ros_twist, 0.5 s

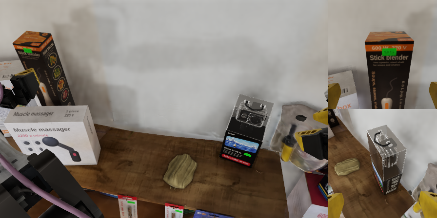R 319 -235 268, 49 71 -51, 82 -57 -1, 80. L 277 446 335, 100 1 -1, 1 -100 2, 94. Camera -121 -7 705, 68 16 -71, 23 -97 0

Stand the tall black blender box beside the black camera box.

right_twist: {linear: {x: 0.001, y: 0.000, z: 0.000}, angular: {x: 0.01, y: 0.00, z: 0.00}}
right_gripper: {position: 0.081}
left_twist: {linear: {x: 0.083, y: -0.003, z: 0.004}, angular: {x: 0.03, y: -0.02, z: 0.07}}
left_gripper: {position: 0.094}
